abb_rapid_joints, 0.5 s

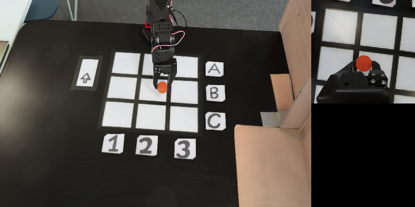R joints -9 1 17 51 -90, 244 33 52, 35 6 -93, 12 -99 -2, 29. Camera 739 43 787, -51 -3 -86, -7 100 1
MoveAbsJ [-9.4,1.1,16.6,51.4,-90.4], vmax, fine, tool0;
g_MoveTo 28.8;

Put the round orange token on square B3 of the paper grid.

MoveAbsJ [-21.6,4.7,18.3,46.4,-89.9], vmax, fine, tool0;
g_MoveTo 0.0;
